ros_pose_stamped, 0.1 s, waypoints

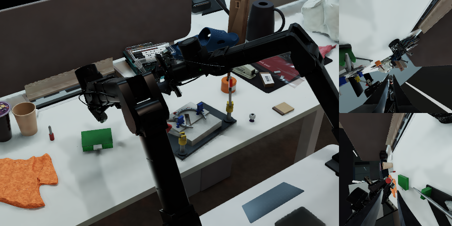R 505 93 158, 59 70 -40, -18 -37 -91, 30. L 532 158 137, 48 -75 -46, 82 19 54, 8. Camera -506 682 918, 67 -44 -60, -56 -83 0
right_pose: {position: {x: 0.5049, y: 0.0927, z: 0.1584}, orientation: {x: -0.800, y: 0.249, z: -0.214, w: 0.502}}
right_gripper: {position: 0.0296}
left_pose: {position: {x: 0.5323, y: 0.1581, z: 0.1367}, orientation: {x: 0.628, y: 0.579, z: -0.092, w: 0.511}}
left_gripper: {position: 0.0081}

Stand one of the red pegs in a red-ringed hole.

right_pose: {position: {x: 0.5049, y: 0.0931, z: 0.1634}, orientation: {x: -0.797, y: 0.248, z: -0.219, w: 0.506}}
left_pose: {position: {x: 0.5328, y: 0.1579, z: 0.1365}, orientation: {x: 0.629, y: 0.579, z: -0.093, w: 0.511}}
left_gripper: {position: 0.0000}
